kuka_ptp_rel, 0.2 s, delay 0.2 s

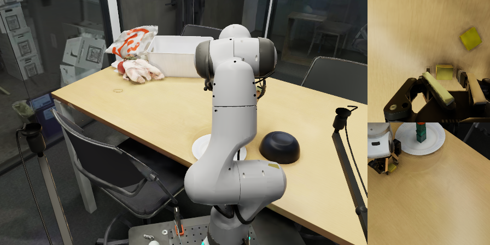R joints -4 29 -14 -108 9 138 -78, 606 -188 17, 0 0 -100, -82 58 0, 58. Camera -515 197 842, 81 -11 -57, -13 -99 -1

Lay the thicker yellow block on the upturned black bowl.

PTP_REL {A1 0.02, A2 -0.09, A3 -0.01, A4 -0.15, A5 0.00, A6 0.15, A7 -0.01}
GRIP(18.0)
